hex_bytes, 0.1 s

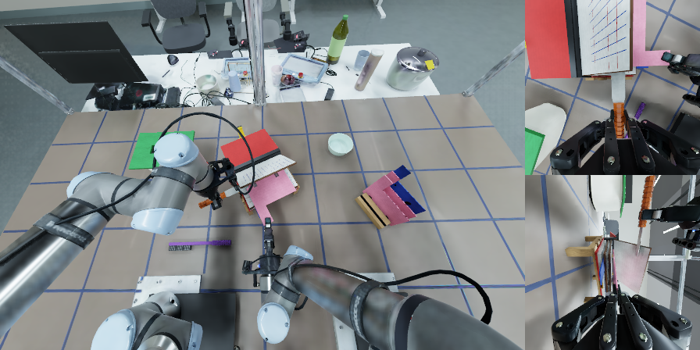R -11 682 124, -5 3 100, -2 -100 3, 3. L -186 604 194, 0 100 0, 43 0 -90, 21. Camera 810, -4 91 42, 100 5 0

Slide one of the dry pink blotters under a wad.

7FE7F8807800800800FFF800800800800800800FFD
